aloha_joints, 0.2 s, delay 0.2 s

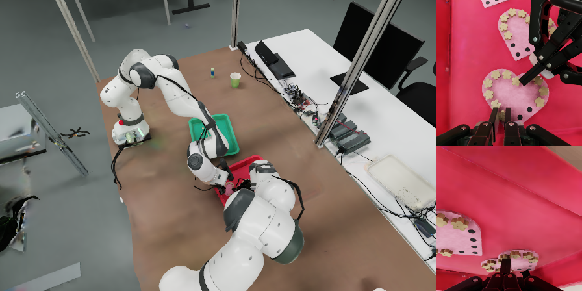R joints 11 39 26 -118 48 139 44, 370 -85 23, -42 57 -70, -80 -60 -1, 0. L joints -49 40 -19 -107 56 141 -107, 318 -48 22, 37 0 -93, -1 -100 -1, 11. Camera 48 -609 1196, 24 56 -79, 92 -40 0
[-0.859, 0.692, -0.333, -1.862, 0.980, 2.464, -1.870, 0.13, 0.186, 0.685, 0.445, -2.053, 0.842, 2.431, 0.774, 0.00]

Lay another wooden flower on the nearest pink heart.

[-0.859, 0.693, -0.331, -1.859, 0.980, 2.467, -1.870, 0.03, 0.189, 0.695, 0.442, -2.049, 0.839, 2.436, 0.773, 0.01]
